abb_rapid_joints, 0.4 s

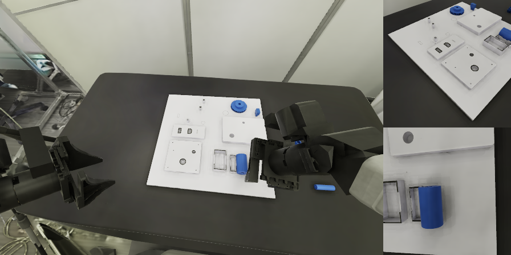R joints 14 98 69 -44 -5 22, 311 -137 72, 25 16 -95, -9 -98 -19, 62. L joints 25 75 47 -32 54 55, 296 262 119, 60 -61 -51, -70 -71 2, 74. Camera 191 13 515, 54 8 -84, 8 -100 -4
T_ROB_R: MoveAbsJ [14.2,98.2,69.0,-44.5,-5.4,21.6], vmax, fine, tool0;
T_ROB_R: g_MoveTo 61.7;
T_ROB_L: MoveAbsJ [25.4,75.5,46.7,-32.4,54.3,54.5], vmax, fine, tool0;
T_ROB_L: g_MoveTo 74.0;

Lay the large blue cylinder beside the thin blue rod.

T_ROB_R: MoveAbsJ [15.1,97.8,71.7,-45.8,-7.4,20.0], vmax, fine, tool0;
T_ROB_R: g_MoveTo 61.3;
